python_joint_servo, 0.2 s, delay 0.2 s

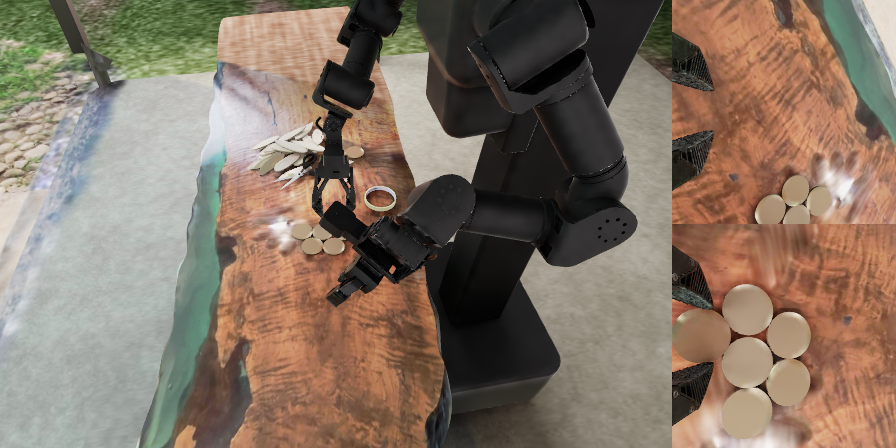R joints -14 -40 64 -117 -2 55 25, 236 -36 10, 8 43 -90, 98 -18 0, 53. L joints 31 20 4 -138 -33 59 -60, 279 252 113, 37 -31 -88, -64 -77 0, 40. Camera 371 778 917, -11 -65 -75, -99 17 0
right.servo_j([-0.238, -0.690, 1.112, -2.044, -0.042, 0.954, 0.437])
right.gripper.move(0.053)
left.servo_j([0.545, 0.343, 0.063, -2.412, -0.578, 1.023, -1.054])
left.gripper.move(0.040)

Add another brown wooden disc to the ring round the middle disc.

right.servo_j([-0.245, -0.692, 1.118, -2.042, -0.039, 0.952, 0.443])
right.gripper.move(0.068)
